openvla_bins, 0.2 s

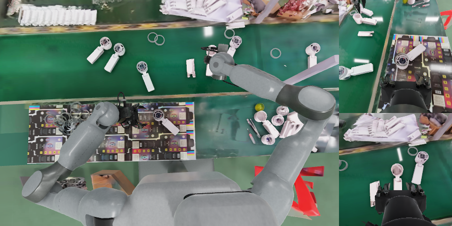R 227 -280 1183, 5 -30 95, 99 11 -2, 59. L -121 17 1166, 50 3 87, 15 98 -12, 80. Camera 1237, 0 -13 -99

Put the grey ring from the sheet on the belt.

128 128 128 128 128 128 170 119 129 129 127 128 121 227
